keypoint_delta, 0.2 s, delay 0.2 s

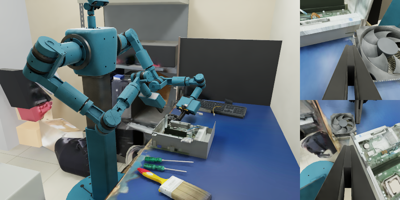R 66 543 1306, 48 78 39, 71 -9 -70, 0. L 194 632 1382, -55 58 -60, -76 -5 65, 0. Camera 671, 0 34 94, 100 0 0

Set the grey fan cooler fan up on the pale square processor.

R514553592510488511516473528 L500500500500500500500500500
